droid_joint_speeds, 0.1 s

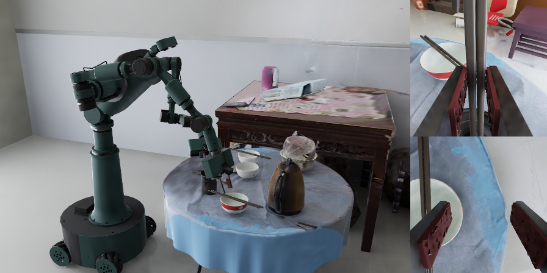R joints 57 89 85 57 1 24 14, 606 -350 158, 34 -9 -94, -27 -96 0, 45. L joints -142 -119 142 -77 3 37 11, 468 -165 165, 46 -80 -39, -87 -50 -1, 13. Camera 1004 -1677 880, -32 88 -34, 94 34 0

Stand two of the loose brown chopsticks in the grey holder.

[0.00, 0.00, 0.00, 0.00, 0.00, 0.00, 0.00, 0.47, 0.00, 0.01, -0.01, 0.05, -0.02, -0.06, 0.02, 1.00]
